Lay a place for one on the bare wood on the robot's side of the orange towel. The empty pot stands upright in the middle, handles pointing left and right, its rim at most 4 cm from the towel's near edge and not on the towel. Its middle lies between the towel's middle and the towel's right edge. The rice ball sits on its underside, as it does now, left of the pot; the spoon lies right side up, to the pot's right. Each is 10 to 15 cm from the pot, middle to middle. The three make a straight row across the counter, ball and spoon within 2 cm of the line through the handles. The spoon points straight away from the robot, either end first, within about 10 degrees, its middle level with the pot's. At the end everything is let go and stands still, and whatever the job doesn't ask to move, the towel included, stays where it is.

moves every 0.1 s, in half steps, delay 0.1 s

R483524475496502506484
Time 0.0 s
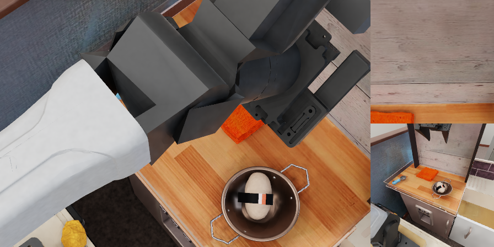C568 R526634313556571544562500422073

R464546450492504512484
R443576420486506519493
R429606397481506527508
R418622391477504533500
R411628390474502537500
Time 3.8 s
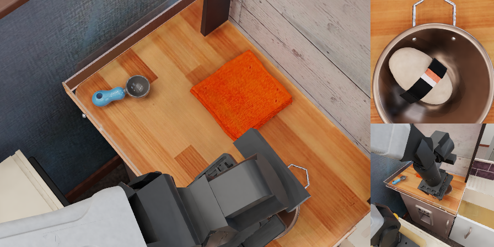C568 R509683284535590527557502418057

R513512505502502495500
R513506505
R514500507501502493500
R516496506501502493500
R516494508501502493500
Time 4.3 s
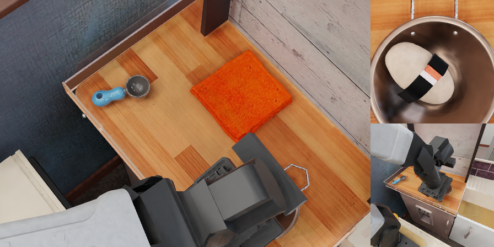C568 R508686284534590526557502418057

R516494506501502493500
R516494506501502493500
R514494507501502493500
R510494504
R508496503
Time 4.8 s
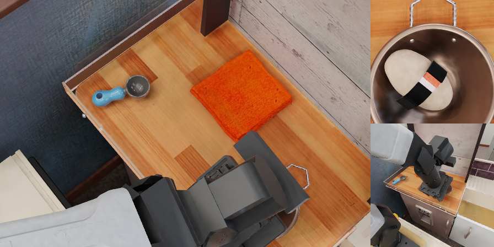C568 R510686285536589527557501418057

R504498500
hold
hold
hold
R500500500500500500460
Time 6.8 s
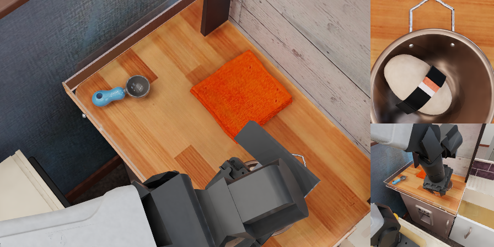C568 R512677283530590532573500431035

R473494518505388507490
R475498523505388507490
R484494528508388503490
R489490535512390502490
R488492540512394502490
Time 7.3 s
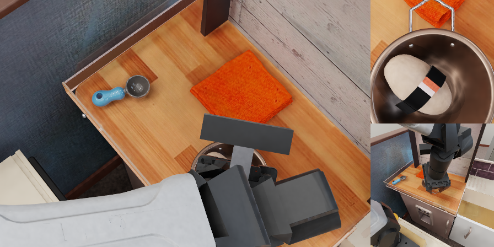C568 R511677286501591542599504487035

R486494545512400502490
R486500545512410502490
R489504541510420502490
R499514539510430498490
R510520539511436495490
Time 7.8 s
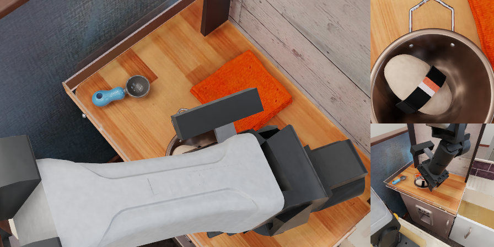C568 R512678294478590539591505541035

R509526531510456494490
R505530522510472494490
R496528510508484499490
R488532503505490502490
R486528502504494505490
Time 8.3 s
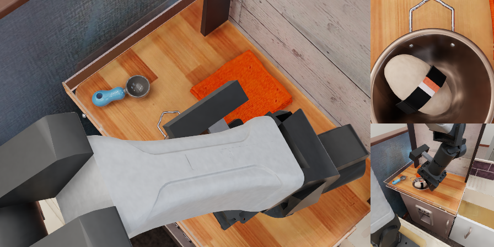C568 R513683298472589536580502559035

R488520503504494505490
R493512505505496502490
R495510504505496502490
R495508504505496502490
R493508505505496502490
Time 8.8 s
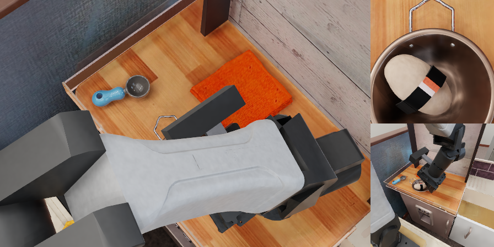C568 R512684298470589535580503560035

R493508505
R494506502
R497502503
hold
hold
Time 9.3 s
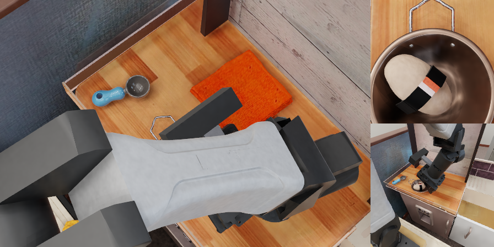C568 R511685299469588536579503561035

hold
hold
hold
R499500498500500500516
R499500498500500500517
R499500498500500500516
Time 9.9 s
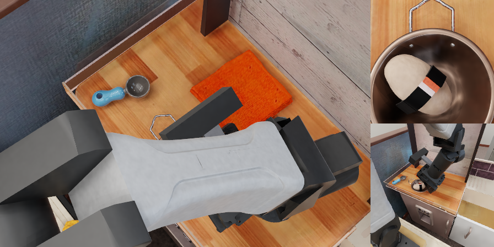C568 R511685299469588537579502561049

hold
hold
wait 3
R492460497494506502500
R485418495492512506500
R478400514487540505500
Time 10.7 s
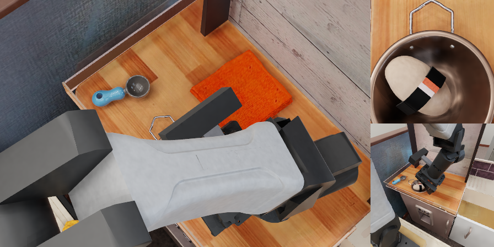C568 R510684298467587536579505561050

R474392532484566502500
R447418544478586509500
R430444545473600518500
R427464543470608521500
R429474547469614519500
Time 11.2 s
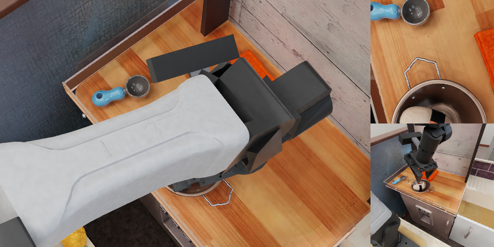C568 R500670307477590536596515525050

R431480548468618518500
R435478551470620512500
R436478555472620510500
R436476555473620509500
R438474558475620508500
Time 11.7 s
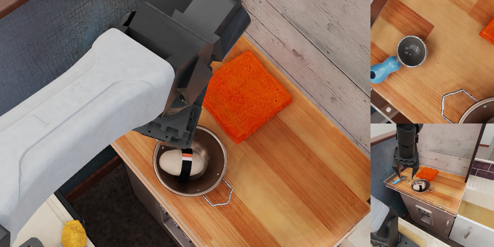C568 R484669314485595527592523469050

R443468565477622507500
R449468569478616505500
R448474563475610508500
R452480546475598508500
R456482536475590508500
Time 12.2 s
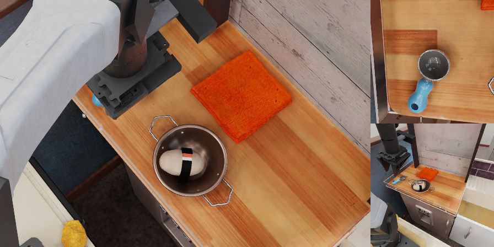C568 R470666326493598519557520420050

R475484519483566505500
R491486510487544501500
R503488501493526499500
R505488502494516496500
R505488502496512495500
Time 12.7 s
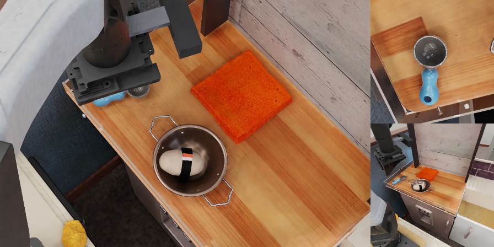C568 R464665329494599513530514406050

R505488502496508495500
R503490503498506496500
R500494500
hold
hold
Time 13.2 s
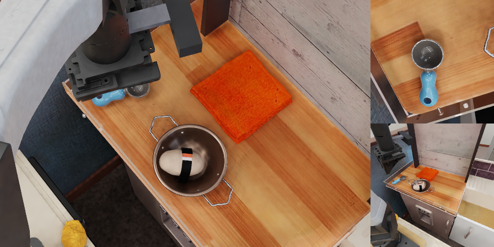C568 R465664329496599512526512404050

hold
hold
hold
R519534525506500489492
R536568546510502478492
R543594556513504475500
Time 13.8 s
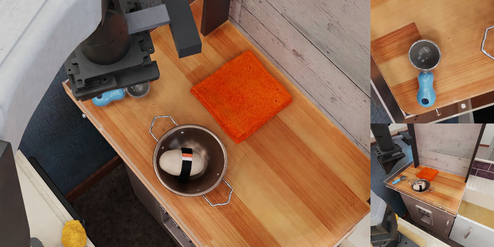C568 R466665330498599512527512404041

R539608553514504477500
R528588540513504484500
R520568533514502488500
R513550527514502492500
R510546518509500496500
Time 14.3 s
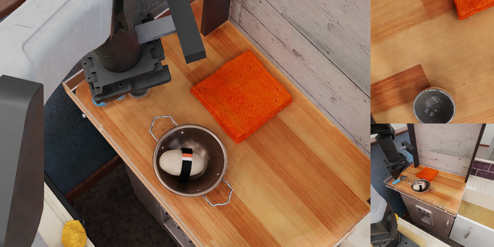C568 R471680335508599514527512404042

R504544509506500498500
R502542504
R500538496502500499500
R499536492500500500500
R499530492
